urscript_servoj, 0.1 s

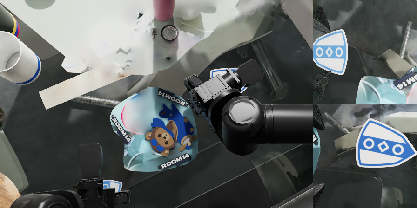R joints -15 -26 66 -99 -129 -56 -68, 275 -116 16, 0 0 -100, -100 -8 0, 95. L joints -43 57 -99 -109 104 31 50, 176 212 19, 0 0 -100, -36 -93 0, 74. Camera 201 54 981, 14 -7 -99, -44 -90 0
servoj([-0.2704, -0.4593, 1.1448, -1.7216, -2.2553, -0.9786, -1.1935]) # right
rq_move(0) # right
servoj([-0.7492, 0.9868, -1.7311, -1.9100, 1.8170, 0.5362, 0.8733]) # left
rq_move(55) # left

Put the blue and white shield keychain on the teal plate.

servoj([-0.2413, -0.5216, 1.0725, -1.7392, -2.3092, -0.9601, -1.1601]) # right
servoj([-0.7812, 0.9479, -1.7414, -1.9015, 1.7881, 0.5984, 0.8692]) # left
rq_move(74) # left
